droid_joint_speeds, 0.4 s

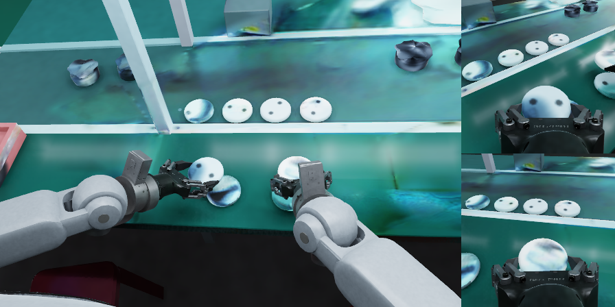R joints -57 42 -11 110 62 -27 34, 525 -201 61, 77 14 -62, 18 -98 -1, 85. L joints 32 -45 41 -105 -66 25 -26, 519 15 63, 64 -46 -61, -58 -81 0, 84. Camera 1 -200 855, 58 16 -80, 10 -99 -12

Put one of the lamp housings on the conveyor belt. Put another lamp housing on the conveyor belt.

[0.42, 0.06, -0.06, -0.50, 0.09, -0.04, -0.24, 0.36, -0.12, 0.48, -0.05, 0.33, 0.07, -0.23, 0.86, 0.35]
